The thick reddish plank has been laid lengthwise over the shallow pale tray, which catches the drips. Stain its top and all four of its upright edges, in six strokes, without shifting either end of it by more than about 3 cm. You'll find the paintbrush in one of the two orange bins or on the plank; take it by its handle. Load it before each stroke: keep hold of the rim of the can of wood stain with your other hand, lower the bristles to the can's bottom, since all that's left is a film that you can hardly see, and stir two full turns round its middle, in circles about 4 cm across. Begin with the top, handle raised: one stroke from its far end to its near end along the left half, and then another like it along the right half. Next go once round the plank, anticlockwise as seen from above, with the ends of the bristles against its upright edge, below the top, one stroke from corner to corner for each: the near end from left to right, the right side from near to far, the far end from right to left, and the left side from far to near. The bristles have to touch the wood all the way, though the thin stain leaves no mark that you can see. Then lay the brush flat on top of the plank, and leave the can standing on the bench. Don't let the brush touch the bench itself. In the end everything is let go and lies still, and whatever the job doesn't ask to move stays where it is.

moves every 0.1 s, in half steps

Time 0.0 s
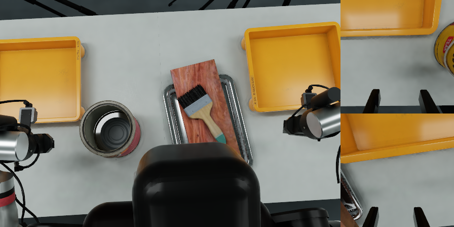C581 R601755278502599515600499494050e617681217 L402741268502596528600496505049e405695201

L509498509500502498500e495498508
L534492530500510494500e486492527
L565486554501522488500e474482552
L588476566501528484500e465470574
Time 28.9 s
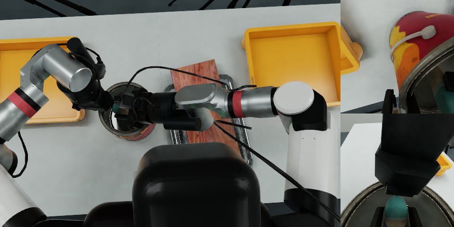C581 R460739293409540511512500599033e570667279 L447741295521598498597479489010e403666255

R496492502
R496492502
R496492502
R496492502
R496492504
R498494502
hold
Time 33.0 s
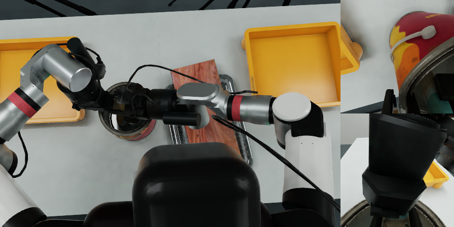C581 R455736295404525511511499599033e570677275 L447741295521598498597479489010e403666255

R498502470498500502490
R500502470496500498490
R504502474496500494490
R507504478497500490490
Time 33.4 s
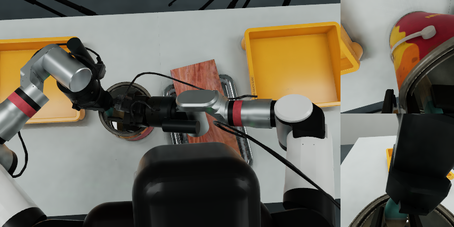C581 R455737290405528511512501599033e571677274 L447741295521598498597479489010e403666255

R511502487499500488490
R512504495499498488490
R514504505501498488490
R513506513501500488490
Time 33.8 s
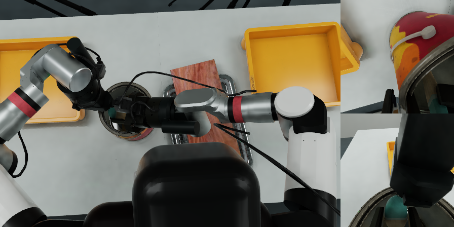C581 R457738290407536510512501599033e571671278 L447741295521598498597479489010e403666255

R511504521503500492490
R508504527502498494490
R506502530502500498490
R502500530504500502490
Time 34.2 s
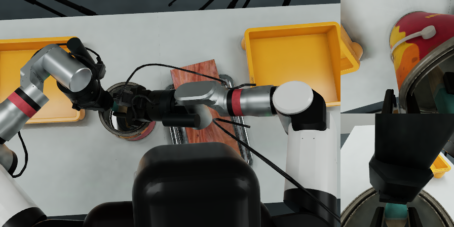C581 R459738295408538510511500599033e570667279 L447741295521598498597479489010e403666255

R507492511504500506490
R516486497502500506490
R519482487500500506490
R519480487499500508490
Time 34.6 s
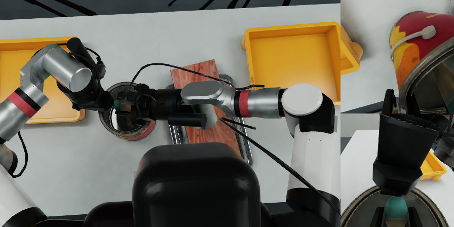C581 R461734294406533511511499599033e574668278 L447741295521598498597479489010e403666255

R519482485499500508490
R515488489
R506482494
R502474500
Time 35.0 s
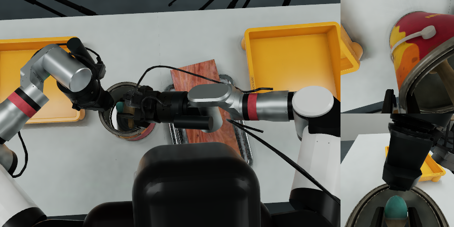C581 R464731293405531511511500599033e579668277 L447741295521598498597479489010e403666255

R500470502
R500472500
R500472498
R500476500
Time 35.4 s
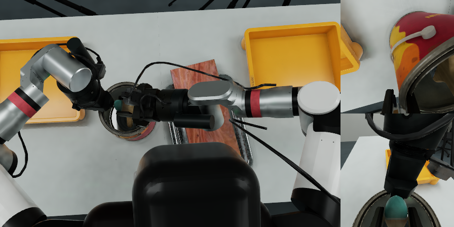C581 R463724293405531511511500599033e580663279 L447741295521598498597479489010e403666255

R502476500
R502474500
R500472500
R500472500
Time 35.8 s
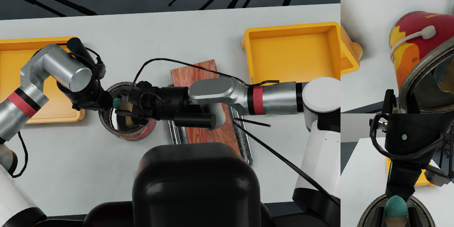C581 R463719293405531511511500599033e580658280 L447741295521598498597479489010e403666255

R502472500
R502472500
R500472500
R500478500
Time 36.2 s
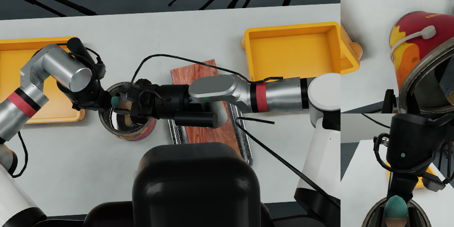C581 R463713293405531511511500599033e581653281 L447741295521598498597479489010e403666255

R502478500
R502476500
R500472500
R500472500
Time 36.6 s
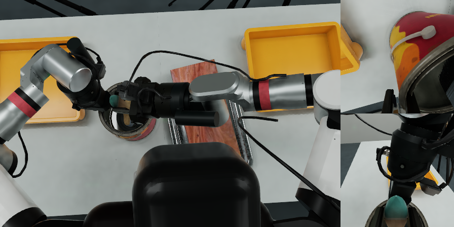C581 R463708293405531511511500599033e581649281 L447741295521598498597479489010e403666255

R502472500
R502472500
R500472500
R500478500
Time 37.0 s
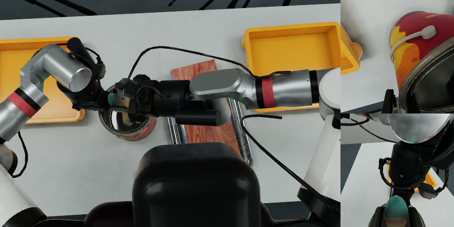C581 R463702292405531511511500599033e581643282 L447741295521598498597479489010e403666255

R502478502
R502476502
R500470500
R500470498
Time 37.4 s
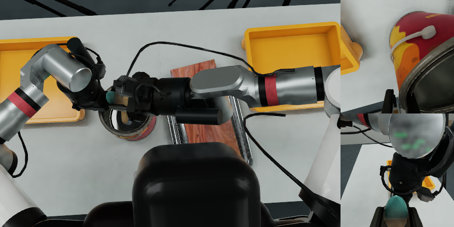C581 R463696293405531511511500599033e581638282 L447741295521598498597479489010e403666255

R500472500
R502472500
R502472500
R500476502
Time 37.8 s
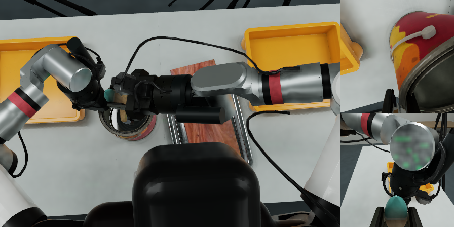C581 R464691293405531511511500599033e582633281 L447741295521598498597479489010e403666255

R500488500
hold
hold
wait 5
R500500500500500504490e506512500
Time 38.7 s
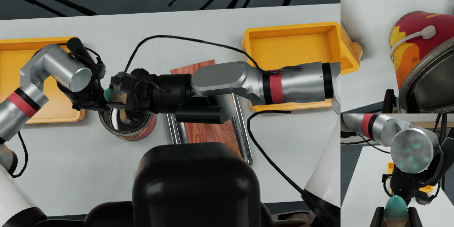C581 R464690293405531511511499599033e582632281 L447741295521598498597479489010e403666255

R500500500497498508490e512524499
R502500498493496512490e518538497
R506496506493496518490e528552494
R513494515492498526490e535564488
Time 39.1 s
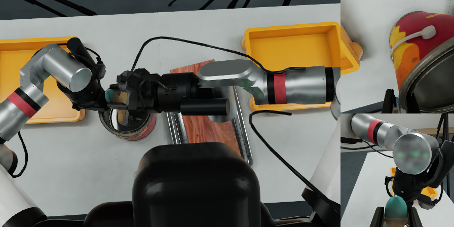C581 R464689292402521506507504600033e586640280 L447741295521598498597479489010e403666255

R522492526494502530490e543574481
R534492536496508532490e546578473
R545492547500512534490e548576465
R560494560502518534490e549570457
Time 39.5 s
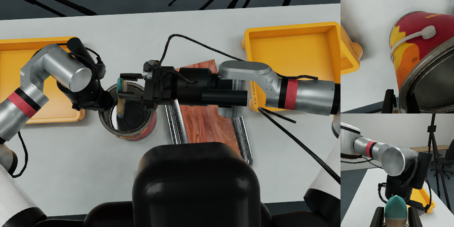C581 R471686300401497511511506599033e595654274 L447741295521598498597479489010e403666255

R572500567506522530490e547564453
R582504566508526527490e545556451
R584508560509526521490e539546450
R579510551509524515490e533534456
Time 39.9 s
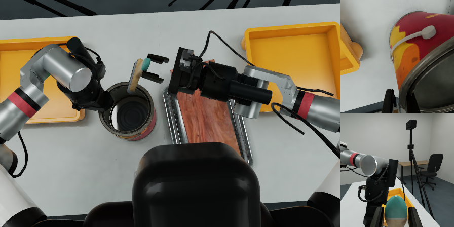C581 R487686312406479526526503596033e603664265 L447741295521598498597479489010e403666255

R564510538509520511490e524524466
R539506523504512506490e513514479
R517504509e507506490
R506500502
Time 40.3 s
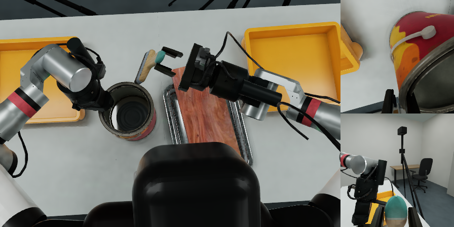C581 R493687316409475532533501594033e606667261 L447741295521598498597479489010e403666255

hold
hold
hold
hold
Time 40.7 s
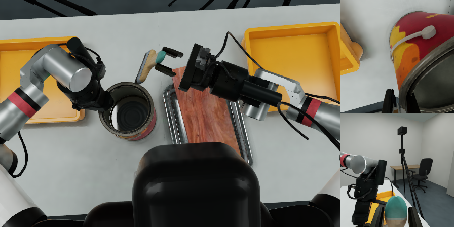C581 R494687316409475532533501594033e606667261 L447741295521598498597479489010e403666255

hold
R507512509502506504490e498516494
R530544528503518510490e491548477
R563592544503534514490e485582455
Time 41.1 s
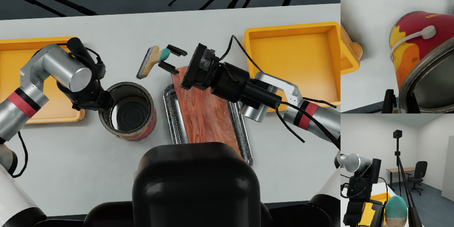C581 R498692321414469540542500591033e605673258 L447741295521598498597479489010e403666255

R599634545503548512490e481600431
R620656528501556508490e478600414
R618646506500554502490e477582416
R581600491498536498490e484550441
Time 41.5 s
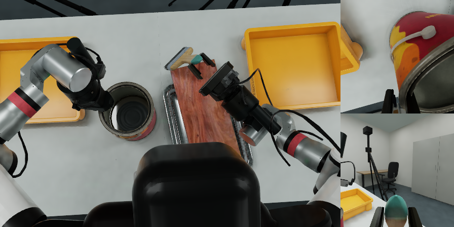C581 R520720325434464566571500571033e601690244 L447741295521598498597479489010e403666255

R534542494498516500490e494520476
R508506501
hold
hold
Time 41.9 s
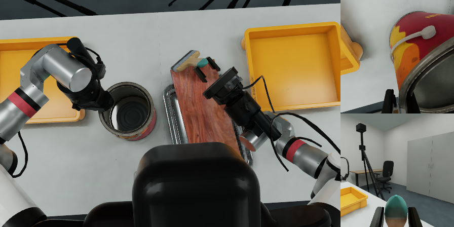C581 R523723325437464569574500567033e600692241 L447741295521598498597479489010e403666255

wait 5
R500510494
R503522490
R503528486500498500490
R505528486
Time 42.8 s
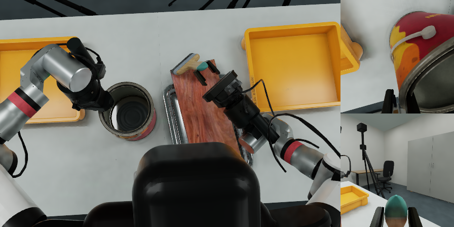C581 R524727323437464569574500568033e599694240 L447741295521598498597479489010e403666255

R503520490
R503512482
R508506474496498496490
R510506469494498494490
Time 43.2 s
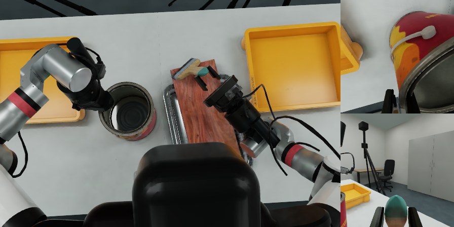C581 R524729319436466569573500568033e600694239 L447741295521598498597479489010e403666255

R510504475494500496490
R508506472
R510506471
R512506471
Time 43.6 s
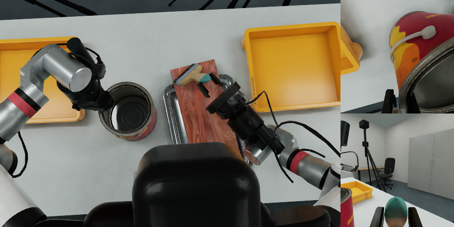C581 R526729314436468569573500568033e603692235 L447741295521598498597479489010e403666255

R510504471
R508504468
R508504468
R510504469
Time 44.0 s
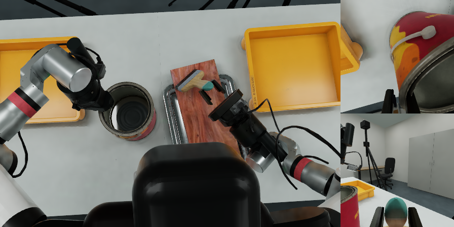C581 R528729308436468569573500568033e606691232 L447741295521598498597479489010e403666255

R508504474
R506504474
R508502470498498498490
R508504468
